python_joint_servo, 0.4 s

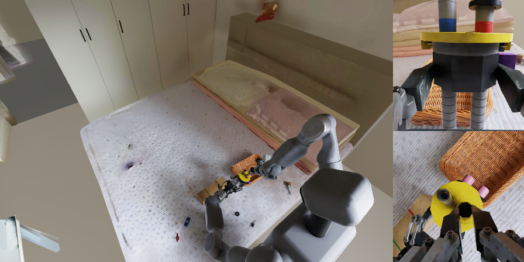R joints 76 75 -140 126 -148 29 9, 449 -234 265, 47 -14 -87, -64 -74 -22, 16. L joints 23 -82 34 -45 -35 -35 49, 481 -206 166, 6 -100 -1, -99 -6 -13, 64. Camera 41 520 1495, 56 -40 -73, -58 -81 0
right.servo_j([1.319, 1.302, -2.452, 2.193, -2.576, 0.502, 0.159])
right.gripper.move(0.016)
left.servo_j([0.409, -1.424, 0.599, -0.777, -0.619, -0.618, 0.854])
left.gripper.move(0.064)

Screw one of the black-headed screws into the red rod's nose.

right.servo_j([1.302, 1.304, -2.447, 2.185, -2.574, 0.509, 0.153])
right.gripper.move(0.000)
left.servo_j([0.409, -1.425, 0.598, -0.774, -0.620, -0.619, 0.857])
left.gripper.move(0.045)
